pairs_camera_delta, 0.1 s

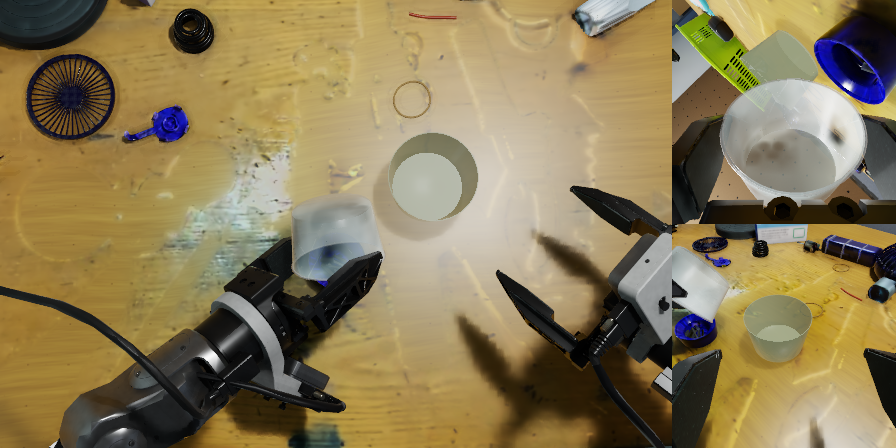R 155 11 614, -70 -58 41, 67 -73 11, 81. L 1 22 651, 68 -56 47, -65 -17 74, 72. Camera 707, 0 -14 -99

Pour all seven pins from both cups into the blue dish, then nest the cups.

R: rotation rx=+0.1 ry=+0.0 rz=-0.1 grip=+1 | L: position x=+1 y=+4 z=+1 rotation rx=-0.4 ry=+0.0 rz=+0.2 grip=-2
